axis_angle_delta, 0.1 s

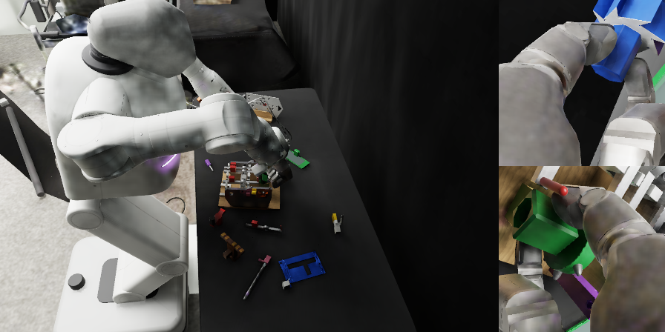R 405 1 98, -48 10 -87, -86 16 49, 18, tips -43 -81 195, -42 -108 196, -24 -78 97, -5 -82 91, 16 -87 80. L 445 228 96, 30 -94 19, 42 -4 -90, 14, tips -41 84 193, -43 107 194, -25 77 99, -5 79 94, 14 83 85. Camera 259 -829 1058, 8 68 -73, 99 -12 0

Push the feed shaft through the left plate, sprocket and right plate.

right position: 0.0 0.0 -0.2; rotation: -0.32 0.63 -0.71 0.2; gripper: 0.0; thumb: 0.0 0.0 0.0; index: 0.0 0.0 0.0
left position: 0.0 0.0 0.0; rotation: 0.53 0.44 0.72 0.1; gripper: 0.0; thumb: 0.0 -0.1 0.0; index: 0.0 0.0 0.0
